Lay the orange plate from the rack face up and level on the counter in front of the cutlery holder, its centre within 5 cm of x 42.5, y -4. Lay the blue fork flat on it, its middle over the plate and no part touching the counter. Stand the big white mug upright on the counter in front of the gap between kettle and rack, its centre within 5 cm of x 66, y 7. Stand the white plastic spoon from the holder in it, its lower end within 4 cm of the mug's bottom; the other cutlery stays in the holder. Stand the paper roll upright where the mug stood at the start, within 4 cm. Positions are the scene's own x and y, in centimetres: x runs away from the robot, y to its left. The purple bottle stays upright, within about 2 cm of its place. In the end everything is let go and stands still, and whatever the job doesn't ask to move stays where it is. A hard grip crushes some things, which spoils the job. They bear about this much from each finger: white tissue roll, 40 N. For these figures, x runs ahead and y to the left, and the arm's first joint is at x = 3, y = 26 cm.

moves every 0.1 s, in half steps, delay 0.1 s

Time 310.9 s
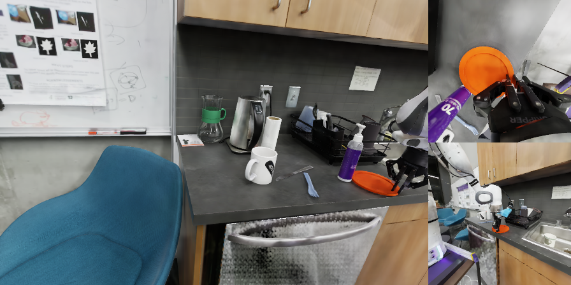C523 R664602413495600508558509419014e641461324

R488502501
R493504500
R497506499
R497506499
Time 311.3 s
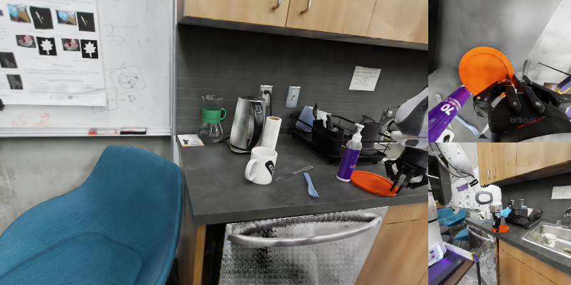C523 R663602413495600508558509419014e641461324

R497504499
R498504501
hold
hold
hold
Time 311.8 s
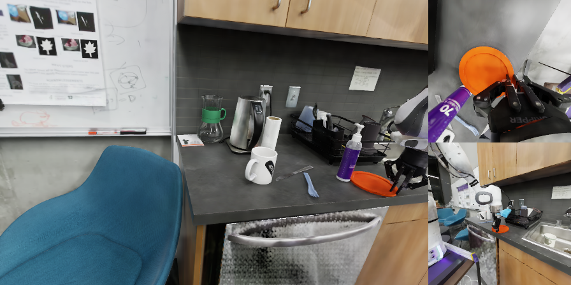C523 R663602413495600508557509419014e641461324

hold
hold
hold
hold
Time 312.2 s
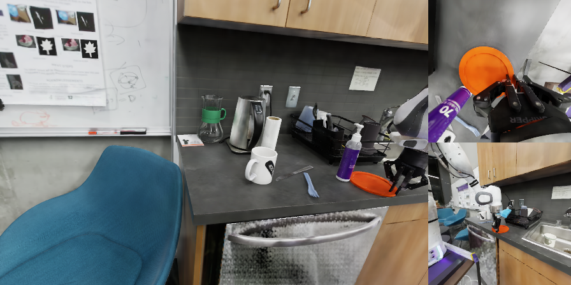C523 R663603413495600508556509418014e641461324

hold
R502498499500500500518
R502498499500500500518
R494470499499498498520
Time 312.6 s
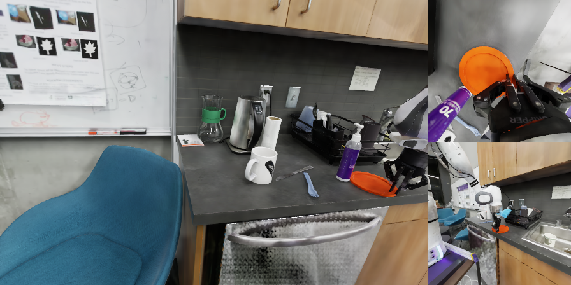C523 R663603413495600508556509418018e641461324

R488442496499496498512
R460412484499492498506
R433388468498490501500
R414404454498490501500
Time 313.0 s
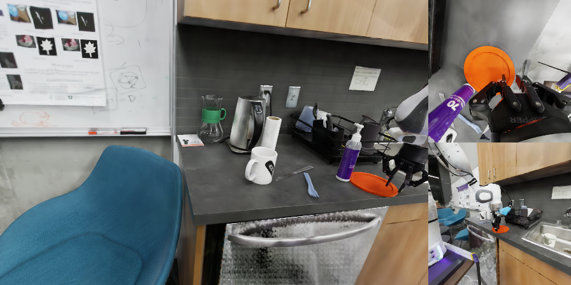C523 R659596414496600507558508419037e642460318

R406430443498490501500
R407462433497492499500
R433482439497494499500
R435490440498494497500
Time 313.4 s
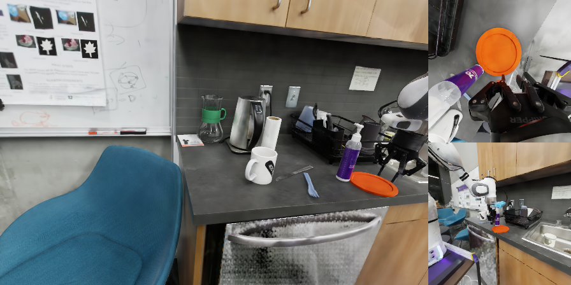C523 R647588410495600508560510421037e643460306

R434490441498494497500
R424488440498494497500
R439488449498494497500
R438486450497492495500
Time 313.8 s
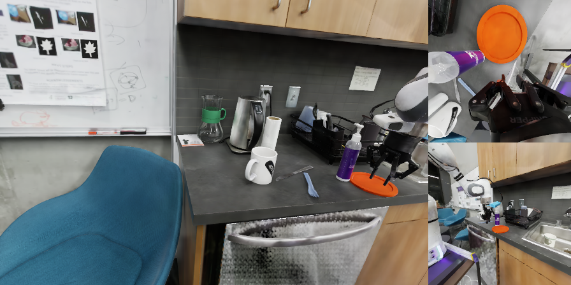C523 R636588404494600507562510422037e643460299

R434488453498492494500
R423488450498490494500
R440490458498492494500
R439492471497484495500
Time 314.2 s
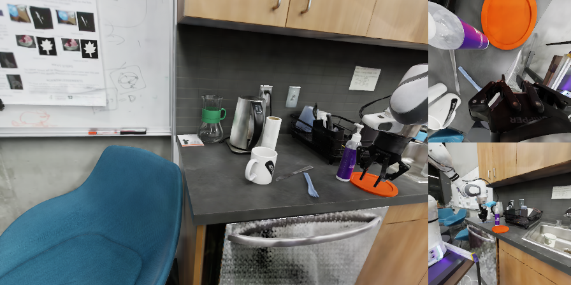C523 R625587400494600507564509424037e644461295

R434496484496478493500
R422498495496472493500
R415502514494464492500
R417506534494460492500
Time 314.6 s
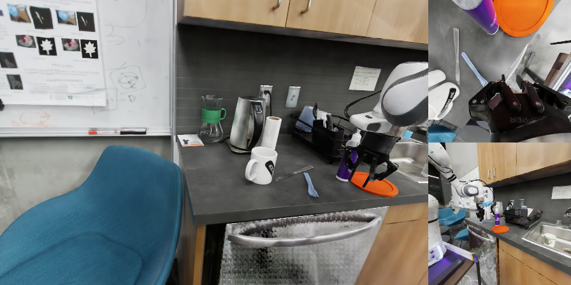C523 R612587398495600507574509433037e643461297

R436510541493464493500
R441516556492460491500
R444518567490456492500
R454516560491462494500
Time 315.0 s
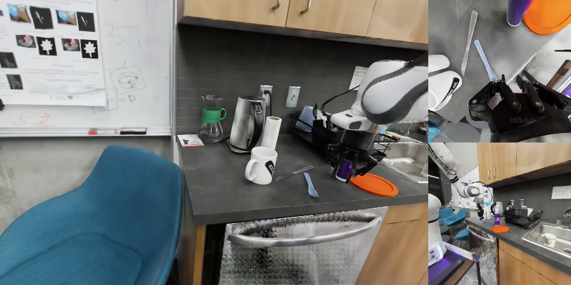C523 R603587402496600506583506445037e641460305

R453520558491462494500
R458522552491462494500
R462522547491464494500
R469518540492470496500
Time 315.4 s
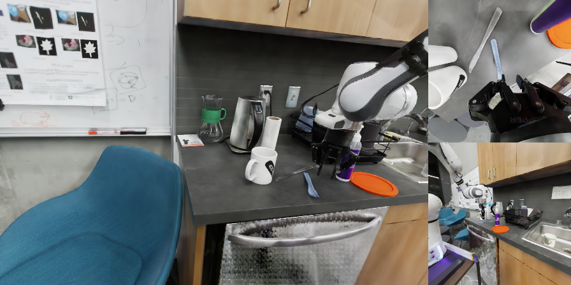C523 R596590410498600504592504460037e634460316

R478522529492476496500
R487524521492480496500
R490524514493482497500
R492522510494486499500
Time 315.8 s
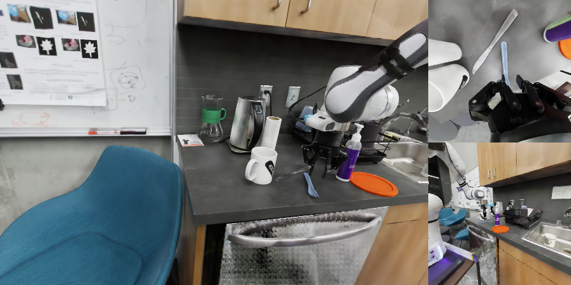C523 R593593415500600502596501470037e630461323

R492520510496486498500
R492520510497488499500
R492520513497488499500
R493518512497488499500
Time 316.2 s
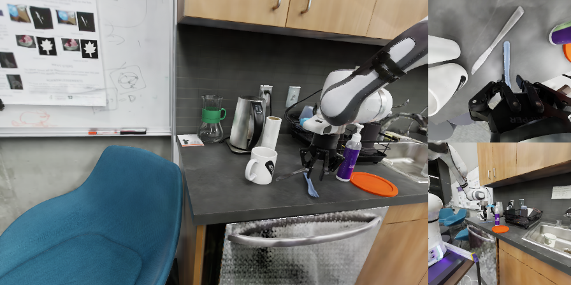C523 R592596415500600501597500474037e628462326

R494514509497490499500
R496508508498492501500
R494504506498494501500
R496502505
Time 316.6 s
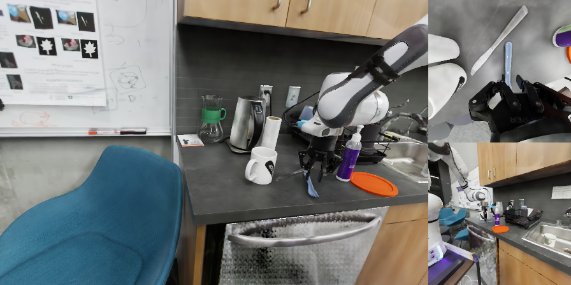C523 R592598416501600501597499476037e626462328

R496502505
R498502504
hold
hold
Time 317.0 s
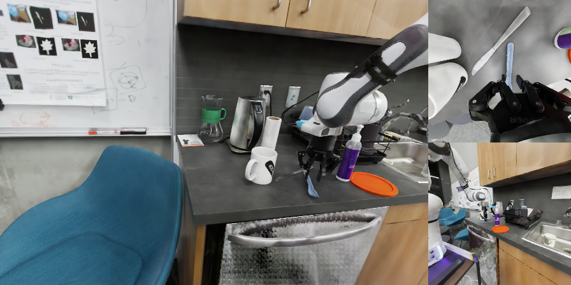C523 R591598417500600500598500478037e626462329

hold
hold
R503498498
R503498498
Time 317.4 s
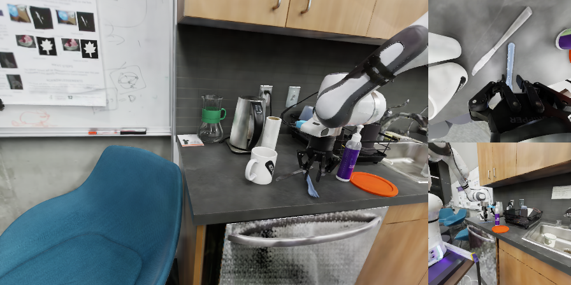C523 R591598417500600500598500479037e626462329

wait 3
R501506497
R500514500
R500520500
R501524502500498500500
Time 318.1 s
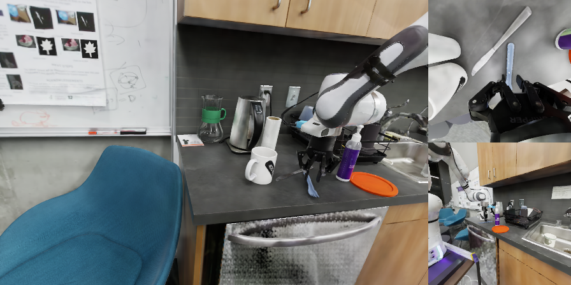C523 R591599417500600500598500478037e625463330

R501526504
R498526508
R497524509
R497518509
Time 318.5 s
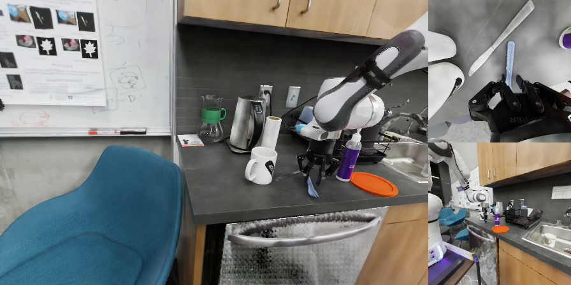C523 R592601416501600498598499479037e625463331

R497512509
R497508509
R497504509
R498504508503498501462
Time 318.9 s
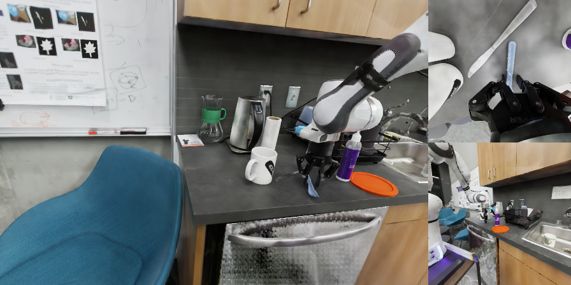C523 R591603417501600499598499479037e624464332

R501502504503498501462
R501502502500500500466
R500502500500500500475
R499500498500500500484
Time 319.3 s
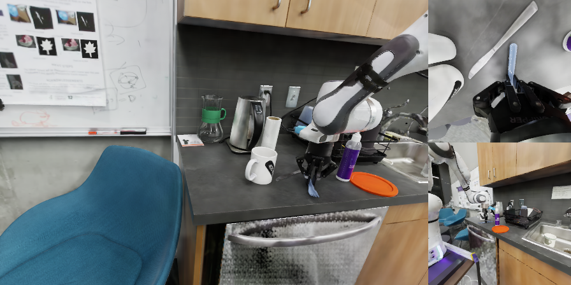C523 R591603417500600500598500480015e624464333

R499500498500500500485
R499500498500500500485
hold
R501490494502512503490
R501478490506524506490
R502464484509540511490
R503450476512550514490
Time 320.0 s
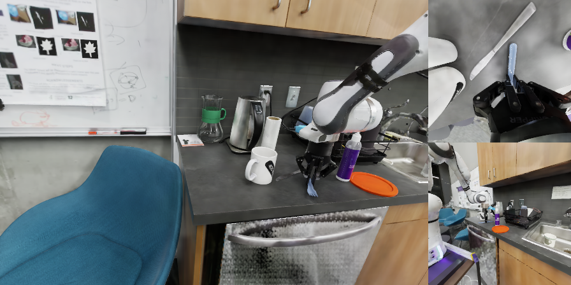C523 R591603418499600501597501475015e624463332

R512446468513554515490
R520448465514556517490
R532460462516558516490
R538472460514558517490
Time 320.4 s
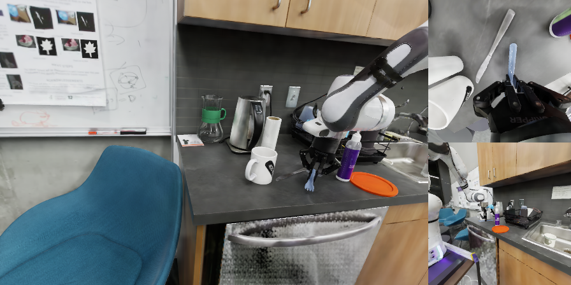C523 R592598418494599508587510452015e628462326

R544480458514558517490
R545484460514558517490
R546486462514558517490
R545486463515558519490
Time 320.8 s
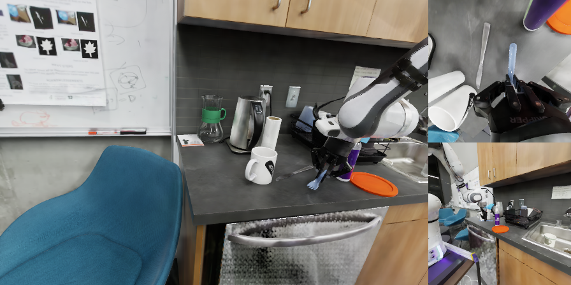C523 R598596415490598518570519431015e633460319

R546486462515556519490
R548484463515556519490
R562484470513546515490
R575484479509536513490
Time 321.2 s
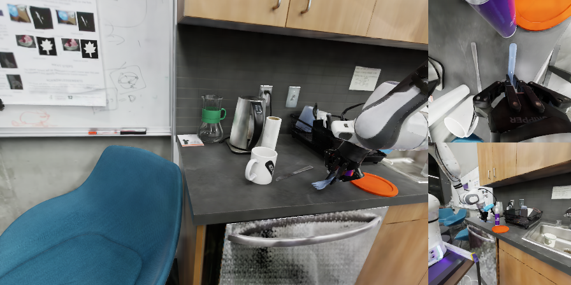C523 R606596413489596527548529417015e636459314

R579484485508526512490
R585484494504514509490
R587486500504502507490
R587488504502492506490
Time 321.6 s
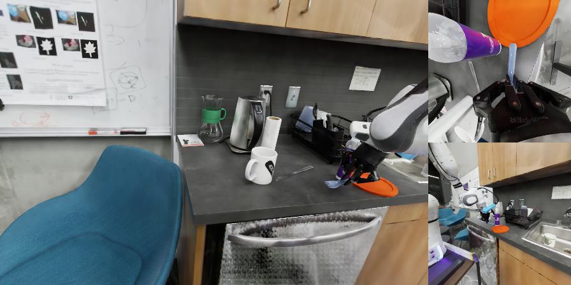C523 R621595413489594532535534413015e640459310

R560490500501490504490
R554490505498488504490
R553490508496486505490
R564490512493484504490
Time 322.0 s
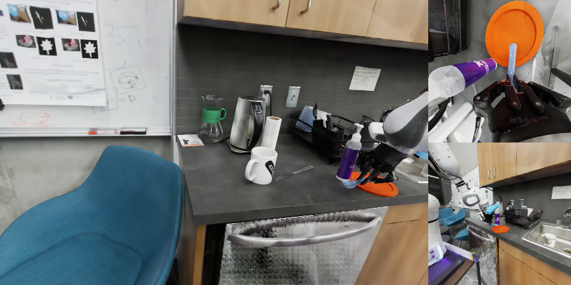C523 R633595414489594533538534414015e644460309

R550490510494486506490
R551492519488484501490
R553496525483480497490
R557500531479478495490
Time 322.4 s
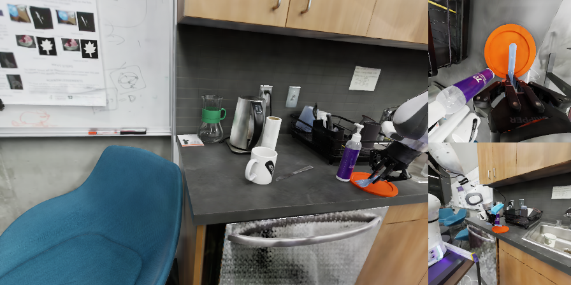C523 R645594417487595529544532416015e647460311

R548502528481482493490
R542512530480484492490
R531520528479484490490
R527524525479484490490
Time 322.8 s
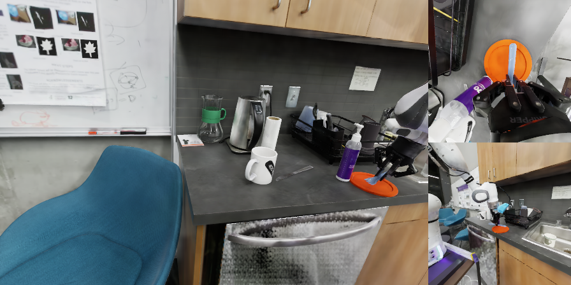C523 R652594421489597521552524418015e645461317

R526522524479484490490
R519518518483488492490
R511518512484492494490
R502518506488494496490
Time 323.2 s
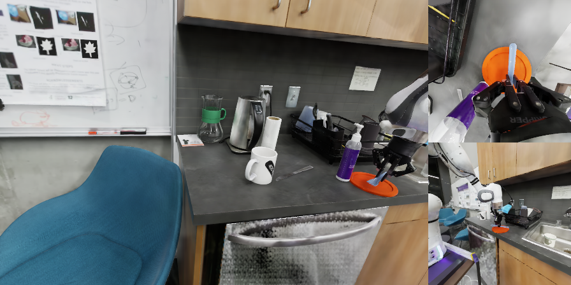C523 R656597424493599514558516420015e641461325

R497520502489494498490
R496520501490494499490
R493520500490496499490
R493516500493496500490
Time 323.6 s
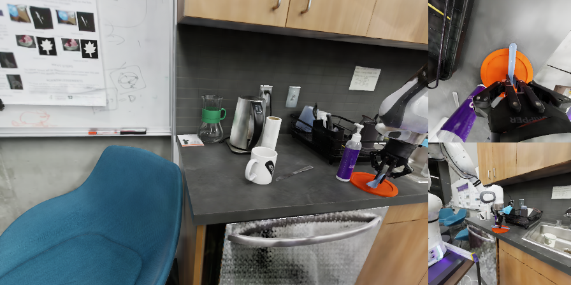C523 R656599425494599511560513421015e638462329

R493510500493498500490
R493504497494498502490
R493500497
R493498497
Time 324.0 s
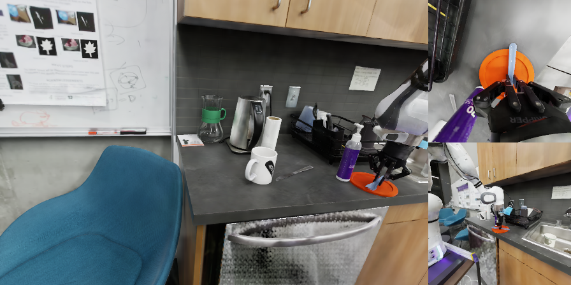C523 R656601425495599510560511421015e636463332

R491496497
R493496497
R496498498
hold
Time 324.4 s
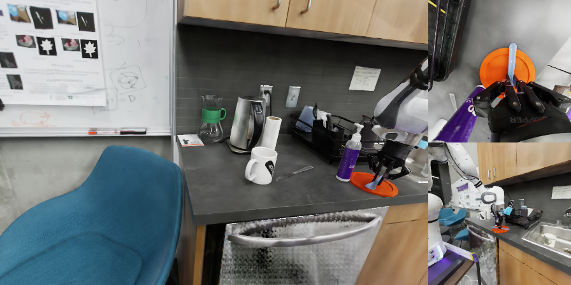C523 R655601425494599508561510421015e636463332

hold
hold
hold
hold
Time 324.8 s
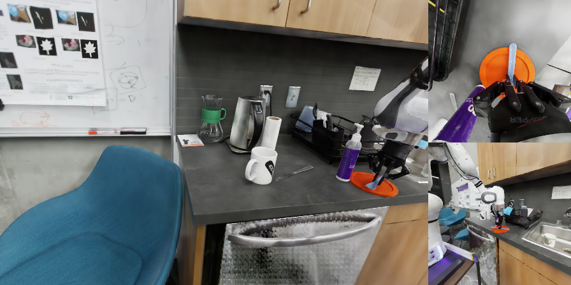C523 R655601425494599508561510421015e636463332

hold
R500500500500500500519
R500500500500500500519
R498474487501506502522
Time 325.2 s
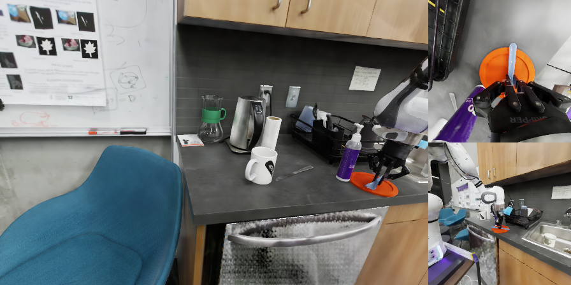C523 R655601425494599508561510421023e636463331

R499450474501514502513
R489426459501528504508
R476408446503540508500
R461416442505550511500
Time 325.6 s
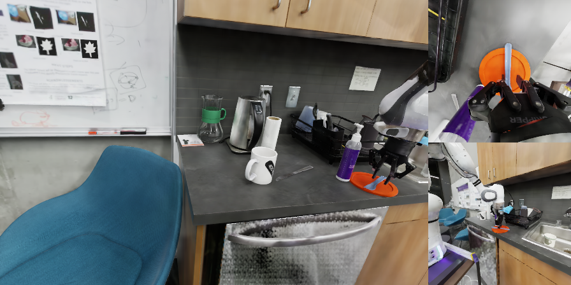C523 R656597423495600506555508417039e639462327

R452428443506554513500
R447446449506556513500
R445460455505556511500
R448468458504556507500
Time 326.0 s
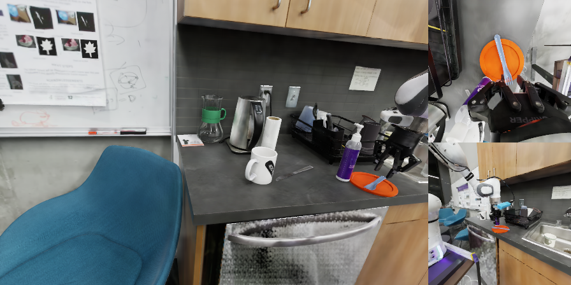C523 R649587417490599509527512405041e647461311

R449472460503556505500
R447472464503556505500
R446470469505556504500
R442468474505556504500
